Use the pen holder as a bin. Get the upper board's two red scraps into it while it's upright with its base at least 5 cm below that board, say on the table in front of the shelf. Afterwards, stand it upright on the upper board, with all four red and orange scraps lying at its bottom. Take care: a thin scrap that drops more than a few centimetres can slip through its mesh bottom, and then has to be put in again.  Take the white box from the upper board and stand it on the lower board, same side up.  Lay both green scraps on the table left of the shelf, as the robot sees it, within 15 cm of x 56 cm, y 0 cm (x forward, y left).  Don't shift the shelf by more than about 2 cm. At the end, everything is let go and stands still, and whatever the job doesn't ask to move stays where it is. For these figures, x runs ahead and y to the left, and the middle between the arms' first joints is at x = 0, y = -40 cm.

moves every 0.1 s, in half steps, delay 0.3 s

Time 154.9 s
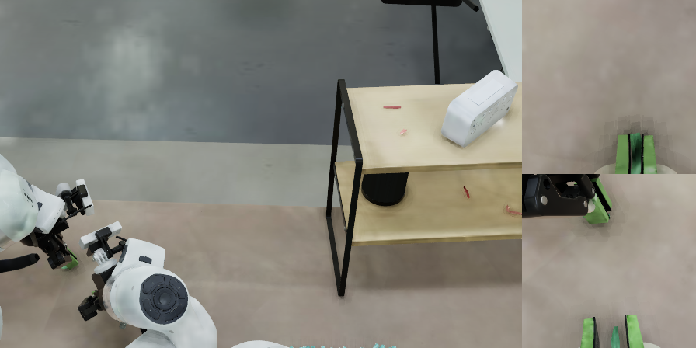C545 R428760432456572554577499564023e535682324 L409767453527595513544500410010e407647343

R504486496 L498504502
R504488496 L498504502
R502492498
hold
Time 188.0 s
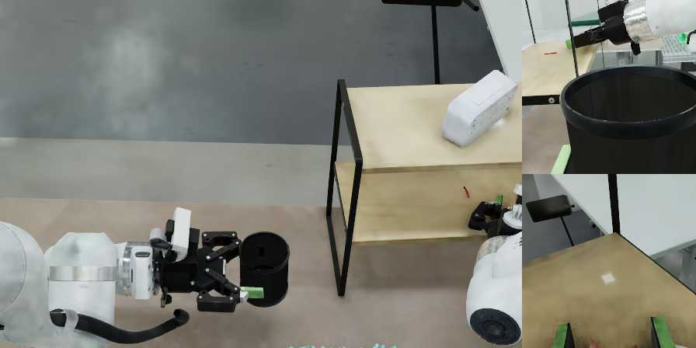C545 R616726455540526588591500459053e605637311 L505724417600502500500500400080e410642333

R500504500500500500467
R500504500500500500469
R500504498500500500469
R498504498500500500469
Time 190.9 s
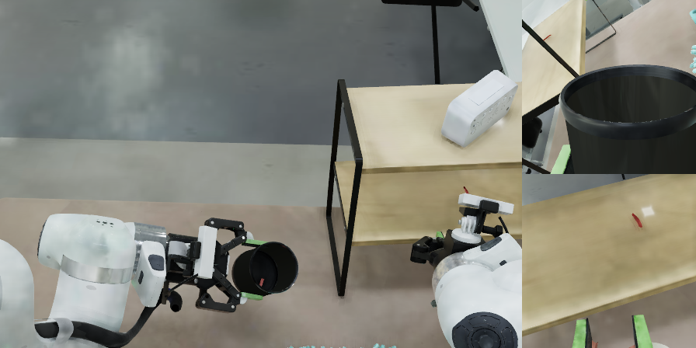C545 R576716426515553583598501482032e618639281 L504725416593535509491547412080e406638318

R437484483488484505490
R439484481486486505490
R437484483486486505490
R437484483488486505490
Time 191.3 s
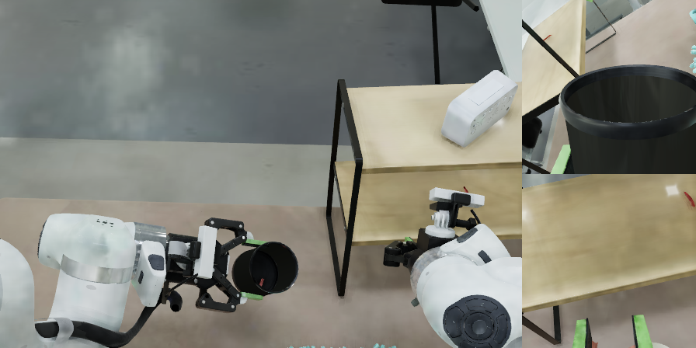C545 R563714422504561579600503493032e620639281 L504725417593535509491547412080e406638318

R439484483488484505490
R439486483486484503490
R437484485486486505490
R435484485488486505490
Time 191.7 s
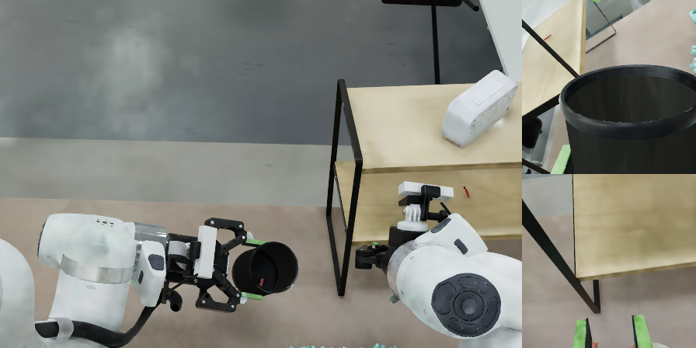C545 R549712418493568573600506504032e622639283 L504725417593535509491547412080e406638318

R437486485488484505490
R437484485486484505490
R437484485486486505490
R435484485488486505490
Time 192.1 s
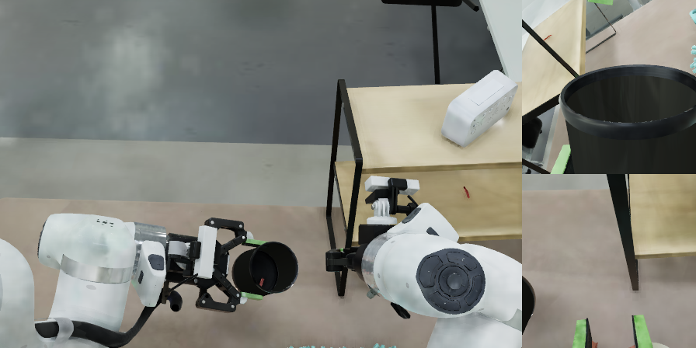C545 R535710414483574566599510514032e623639288 L504725417593535509491547412080e406638318

R435486483488484505490
R437490487488484505490
R437494491488486505490
R448512507492490504490
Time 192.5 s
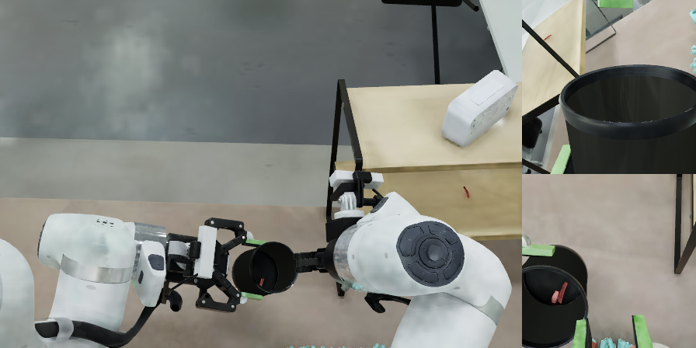C545 R520708409473579555596515525032e621638295 L504725417593535509491547412080e406638318

R465524518494494502490
R477524523
R487506511
R490502508
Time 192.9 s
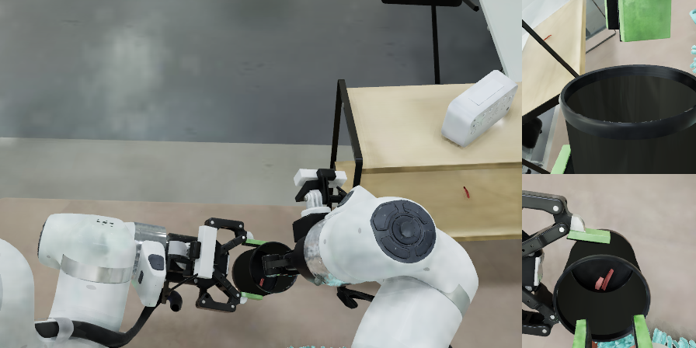C545 R509711409468582547594519530032e616637300 L504725417593535509491547412080e406638318

R497508512
R493512514
R493510512
R494504510
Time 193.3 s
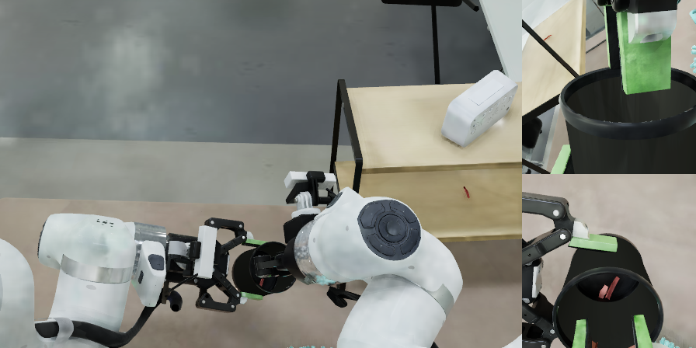C545 R507714411468582547593519530032e612636303 L504725417593535509491547412080e406638318

R494504510
R493504510
R493504510
R496498508
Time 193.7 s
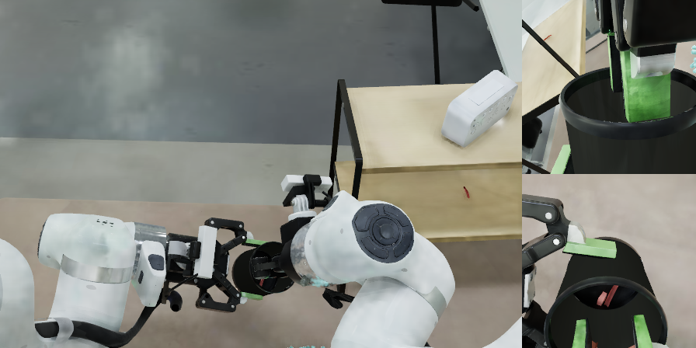C545 R506717412468582547593519530032e609636304 L504725417593535509491547412080e406638318

R498494506
R500492504
R500492502
R500494502
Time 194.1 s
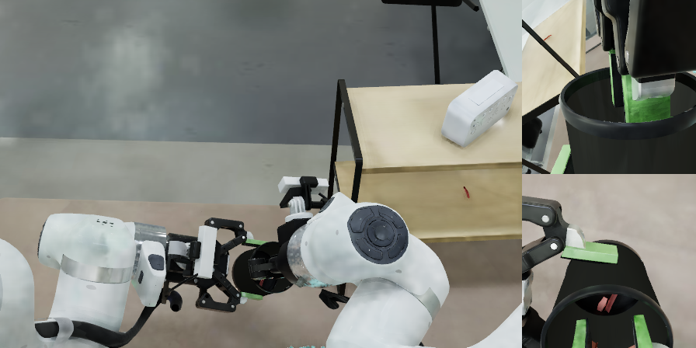C545 R505719413468582547593519530032e607636305 L504725417593535509491547412080e406638318

R500494502
R500492502
R500492502
R500492502
R500492502
R500492502
R500496502
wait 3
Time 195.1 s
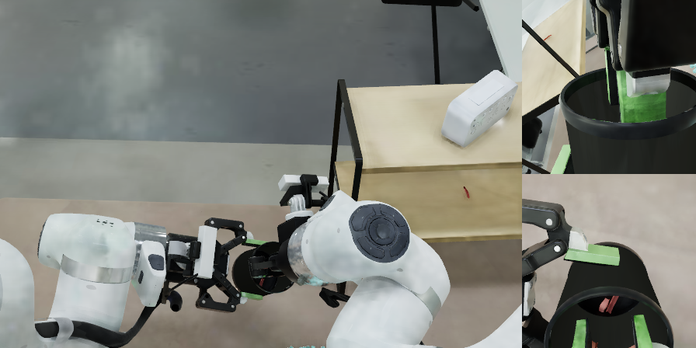C545 R505718413468582547593519531032e607636305 L504725417593535509491547412080e406638318

R500498500500500500514
R500498500500500500510
R500498500500500500510
R502498500
R519460479
